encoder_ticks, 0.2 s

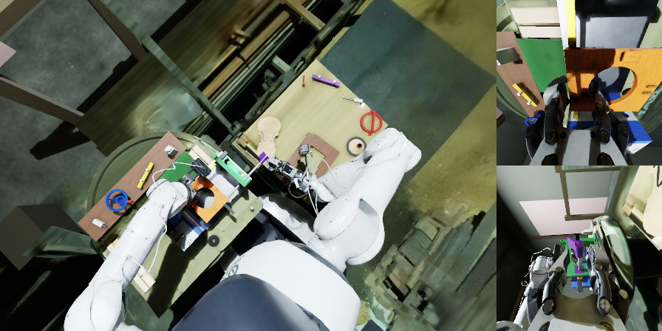R joints -75 -16 -5 -106 10 -57 -71, 248 -304 150, 98 18 -7, -8 0 -100, 32. L joints -7 -80 26 -81 8 -17 -51, 391 -18 154, 0 -17 -98, -100 0 0, 39. Camera 231 -151 1132, 7 -8 -99, -73 -68 0
1189,1868,1996,845,2165,1397,1242,32,1971,1138,2343,1122,2134,1852,1471,39

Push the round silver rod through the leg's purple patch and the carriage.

1165,1856,2028,861,2149,1396,1235,33,1971,1138,2343,1122,2134,1852,1471,0
